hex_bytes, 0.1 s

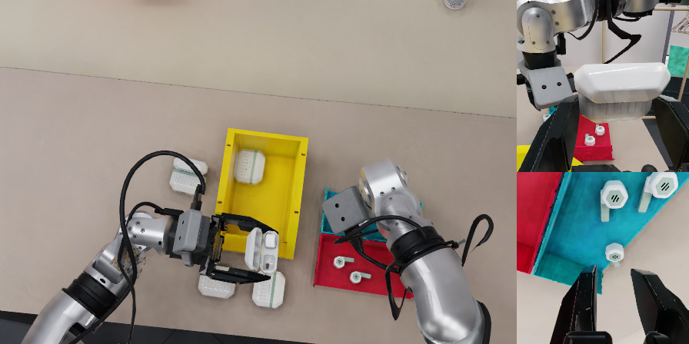R 193 955 237, 27 96 10, -35 0 94, 24. L 9 847 146, 98 -12 -17, -17 -1 -98, 53. Camera 1005, 0 96 29, 100 0 0

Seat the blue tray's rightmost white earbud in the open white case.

7E781183F7E77F67CAB628008008008008008006F2
